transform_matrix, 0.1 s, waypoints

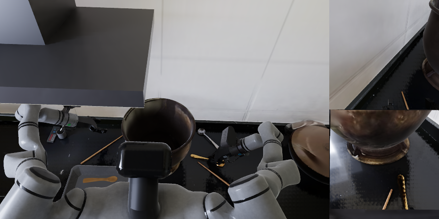R 398 -268 15, 18 54 -82, 95 -31 0, 8. L 489 256 128, 43 -58 -70, -80 -59 0, 66. Camera -202 -34 930, 71 -1 -70, 2 -100 3
right matrix: 0.256 0.950 0.179 0.398 0.779 -0.313 0.543 -0.268 0.572 0.001 -0.820 0.015; gripper: 0.008
left matrix: 0.414 -0.805 0.425 0.489 -0.559 -0.594 -0.579 0.256 0.718 0.002 -0.696 0.128; gripper: 0.066

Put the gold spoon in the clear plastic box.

right matrix: 0.257 0.949 0.181 0.398 0.780 -0.315 0.541 -0.268 0.570 0.002 -0.821 0.015; gripper: 0.000
left matrix: 0.415 -0.804 0.425 0.489 -0.559 -0.594 -0.578 0.256 0.718 0.002 -0.696 0.128
